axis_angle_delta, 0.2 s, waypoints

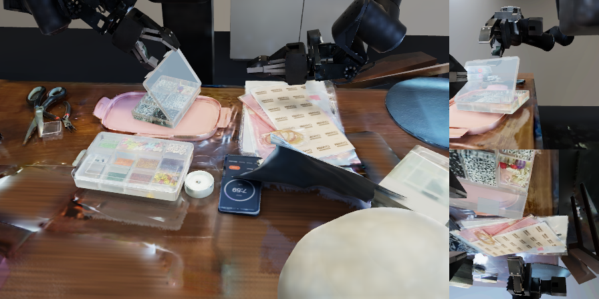R 226 -11 144, 14 81 -57, 8 57 82, 60. L 219 183 114, -9 -99 -14, 1 14 -99, 0. Camera 1117 117 613, -77 0 -64, 0 100 0

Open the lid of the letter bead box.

right position: 0.9 2.6 1.1; rotation: -0.52 -0.36 0.77 9.7
left rotation: -0.36 -0.68 -0.64 0.1
